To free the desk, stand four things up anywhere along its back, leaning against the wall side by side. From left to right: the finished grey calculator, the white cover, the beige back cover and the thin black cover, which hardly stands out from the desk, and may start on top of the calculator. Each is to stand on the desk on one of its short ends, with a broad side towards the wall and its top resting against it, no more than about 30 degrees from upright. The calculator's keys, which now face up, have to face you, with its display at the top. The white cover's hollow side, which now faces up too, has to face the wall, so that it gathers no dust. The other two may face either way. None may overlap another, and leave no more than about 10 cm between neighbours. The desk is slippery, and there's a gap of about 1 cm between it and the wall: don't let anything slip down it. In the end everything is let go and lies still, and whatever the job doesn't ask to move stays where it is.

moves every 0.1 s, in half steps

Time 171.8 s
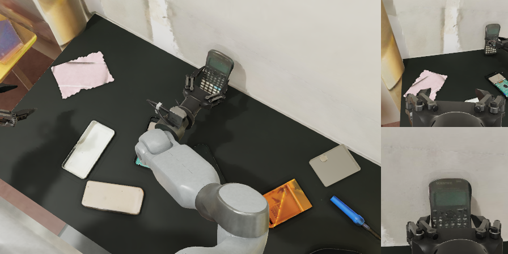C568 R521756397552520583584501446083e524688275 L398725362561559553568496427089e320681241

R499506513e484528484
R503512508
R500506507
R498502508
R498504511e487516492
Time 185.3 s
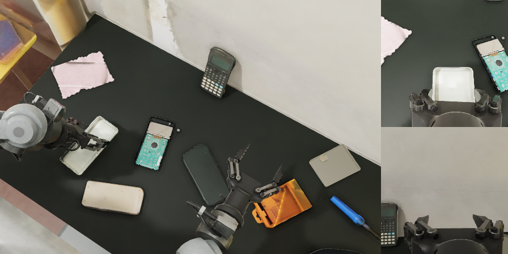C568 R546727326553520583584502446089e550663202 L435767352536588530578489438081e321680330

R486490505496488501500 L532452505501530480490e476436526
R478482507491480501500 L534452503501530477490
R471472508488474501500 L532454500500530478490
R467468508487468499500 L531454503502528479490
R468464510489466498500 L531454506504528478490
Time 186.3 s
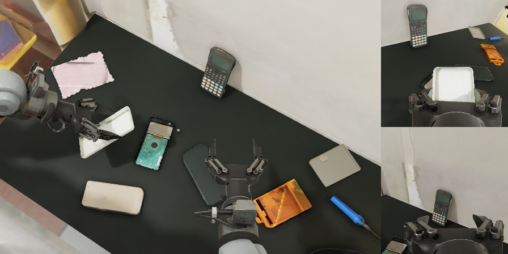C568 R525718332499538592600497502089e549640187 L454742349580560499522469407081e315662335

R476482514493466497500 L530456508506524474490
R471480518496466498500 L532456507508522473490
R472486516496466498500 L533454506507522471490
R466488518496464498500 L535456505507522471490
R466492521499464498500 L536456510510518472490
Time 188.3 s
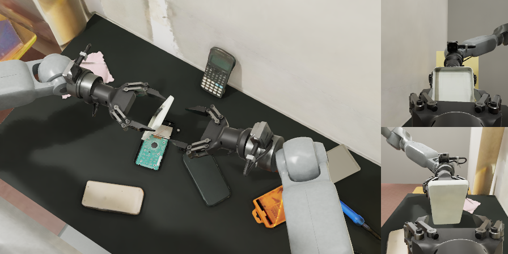C568 R491721341417538540543501590089e555661224 L484715344591491460460500408081e340691338

R492502506 L512502499
R491504504500496500500 L510502500
R492504503500494500500 L510502500
R493504505501494502500 L511502498
R493504505 L508502502
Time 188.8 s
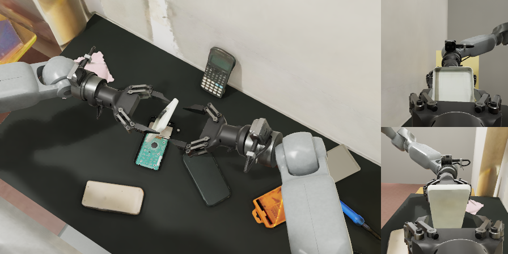C568 R490721342415538537540501592089e555662227 L486716343591491460460500408081e341692338

R495504503 L504500502
R496502501 Le501506494
Le501506494
hold
hold
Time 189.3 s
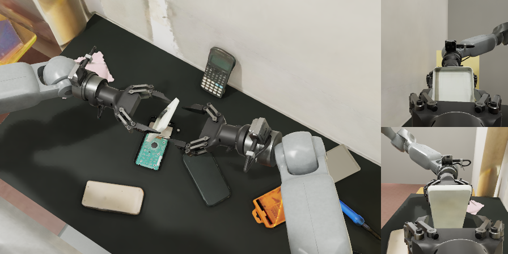C568 R489722342415537537540501592089e555663227 L487716343591492460460500408081e342693337

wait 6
R495504503
R489506505500498500500
R476512507
R470516509498498501500
R476512504
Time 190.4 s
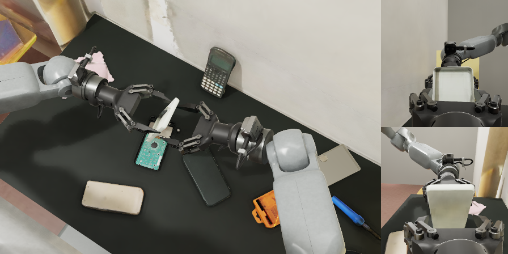C568 R485724344414537536539501592089e554664230 L487716343591492460460500408081e342693337

R479510505
R483510507
R481510504
R485508503
R487506502
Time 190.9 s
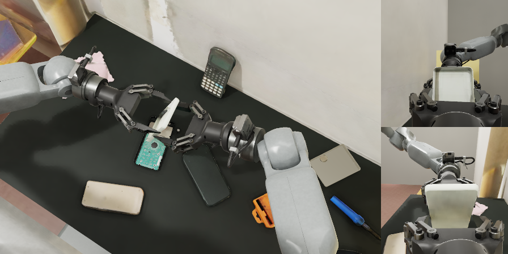C568 R481726345414537536539501592089e554666232 L487716343591492460460500408081e342693337

R488506503
R487506502
R488506503
R491504501
R493502500
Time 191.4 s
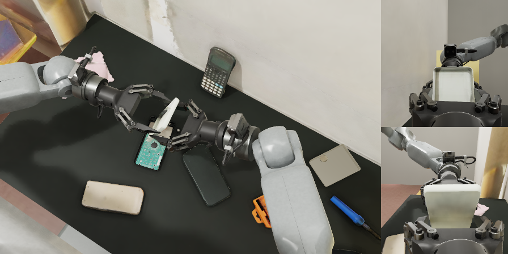C568 R479727346414537536539501592089e553667233 L487716343591492460460500408081e342693337

R497502499499498498474
R499502498499498498474
R500500500500500500481
R500502500500500500483
R500502500500500500483
R500500500500500500483
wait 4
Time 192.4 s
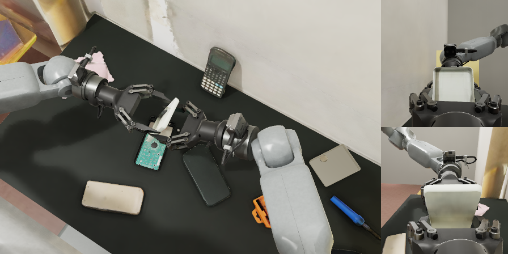C568 R478727346414537535538501592081e553667233 L487716343591492460460500408081e342693337

L500500500500500500514
L500500500500500500509
L500500500500500500508
hold
hold
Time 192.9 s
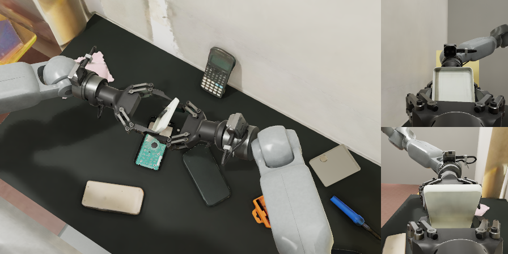C568 R478727346414537535538501592081e553667233 L487716343591492460460500408089e341693337

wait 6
L493498505
L484498509
L461496517
L445494523
R506502501496502498490 L439498532501496504500
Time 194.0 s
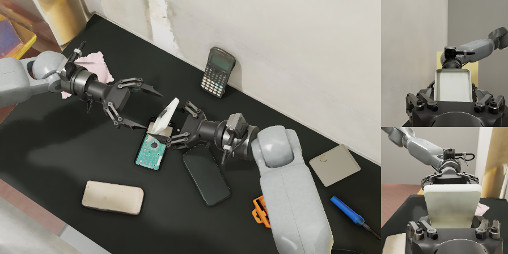C568 R478727346414537535539502592081e553666233 L479715347592492461461500408089e336689337

R511506505493506497490 L437498536501494509500
R511504505495506496490 L447500529500496507500
R519508506492508496490 L450502530500494510500e462474487
R525510512487512495490 L444506536500492514500e457468486
R529512514485516493490 L437502543500490514500
